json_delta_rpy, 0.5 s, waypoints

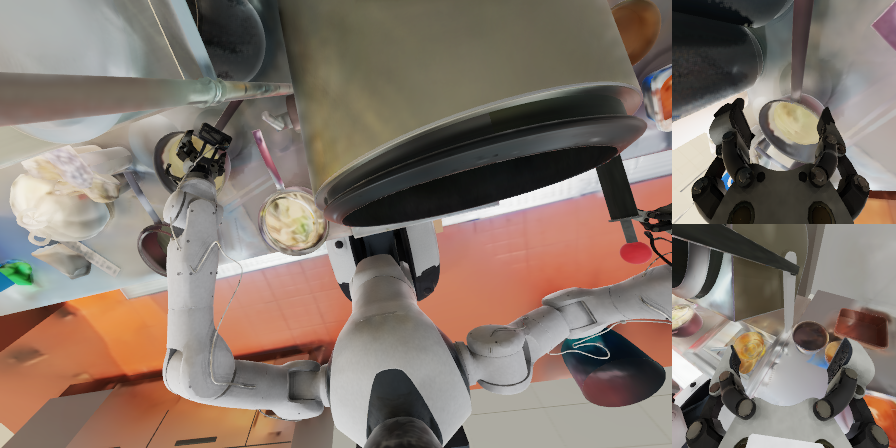R 353 -549 402, 84 48 -27, 49 -87 -1, 121. L 618 355 187, 48 12 -87, -72 -50 -47, 90. Camera 641 -74 956, -39 18 -90, -28 -96 -7

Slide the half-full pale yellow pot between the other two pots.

{"left": {"position": {"x": 38.0, "y": -20.3, "z": -75.4}, "rotation": {"roll": 0.6, "pitch": -0.1, "yaw": 0.0}, "grip": 0.47}}
